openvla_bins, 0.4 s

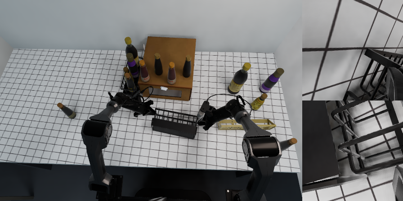R 254 116 1012, -50 38 78, 49 -61 62, 0. L 12 65 1061, 76 31 56, 63 -52 -57, 0. Camera 1029, -10 -43 -90

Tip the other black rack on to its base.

127 120 116 133 130 127 0 128 120 115 135 128 127 0
